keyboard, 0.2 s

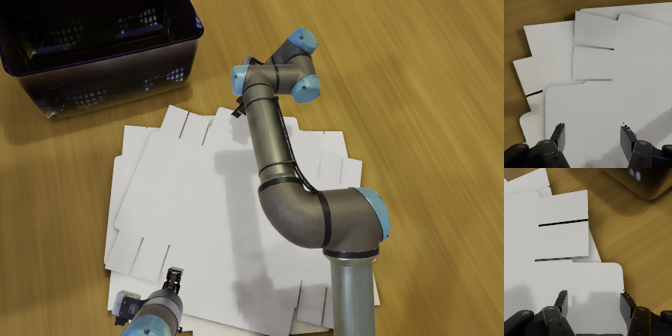R 126 1026 728, -46 88 -12, 21 23 95, 60. L -26 936 152, 9 90 43, 19 -44 88, 62. Camera 1114, 15 88 45, 99 -16 0

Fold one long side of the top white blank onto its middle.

R> d1 f7 w2 x1 L> x1
